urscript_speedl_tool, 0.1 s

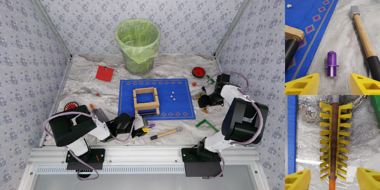R 382 798 401, -1 98 20, 99 -2 15, 56. L 14 813 263, 85 47 22, 25 0 -97, 35. Camera 853, -1 87 50, 100 1 0

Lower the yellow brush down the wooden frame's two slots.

speedl(in_tool([0.003, -0.004, 0.019, -0.04, 0.02, 0.01]), a=5) # right
rq_move(99) # right
speedl(in_tool([-0.001, 0.006, -0.004, -0.03, 0.01, 0.01]), a=5) # left
rq_move(158) # left
